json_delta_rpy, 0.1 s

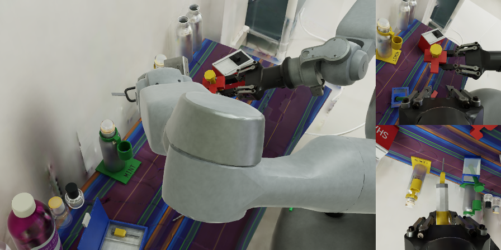R 447 -70 202, 85 22 -48, -35 91 -21, 25. L 417 7 225, -5 -64 -76, -87 -36 35, 29. Camera 141 676 1068, 29 -55 -78, -89 -46 0

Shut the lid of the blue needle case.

{"right": {"position": {"x": 11.2, "y": -4.4, "z": 9.2}, "rotation": {"roll": 1.5, "pitch": -1.5, "yaw": -1.7}, "grip": 0.00}, "left": {"position": {"x": 0.2, "y": -0.5, "z": 0.2}, "grip": 0.31}}
